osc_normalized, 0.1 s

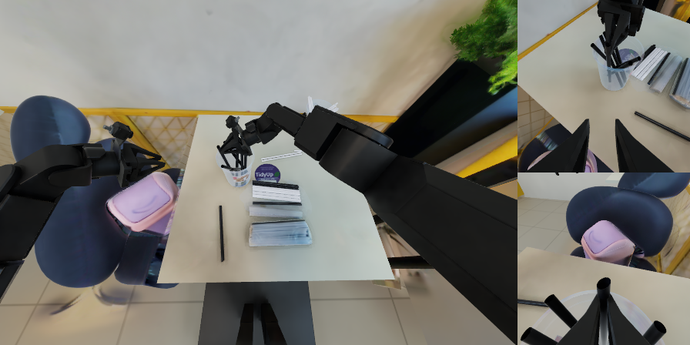R 570 138 192, -26 88 -39, 96 28 -2, 6. L 470 292 270, 48 -62 -62, -79 -61 -1, 25. Base. Camera 219 25 654, 50 -2 -87, 0 -100 3

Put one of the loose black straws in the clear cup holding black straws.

[0.012, -0.001, 0.014, -0.002, -0.009, 0.001, 1.00, 0.000, 0.000, 0.000, 0.000, 0.000, 0.000, 0.48, 0.000, 0.000, 0.000]
